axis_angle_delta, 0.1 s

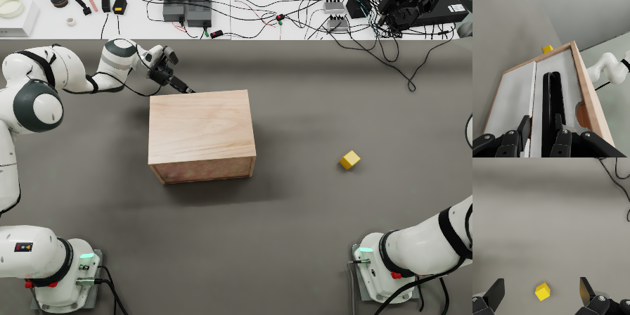R 612 -499 433, -1 2 -100, 6 -100 -2, 89. L 570 127 148, -50 -83 -24, -42 0 91, 34. Camera -67 -1 1031, 39 -3 -92, -2 -100 2

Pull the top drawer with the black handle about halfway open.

right position: -3.9 0.5 -4.1; rotation: 0.14 -0.48 0.87 4.0
left position: -1.0 -0.1 0.0; rotation: 0.88 -0.34 0.33 1.7; gripper: 3.0
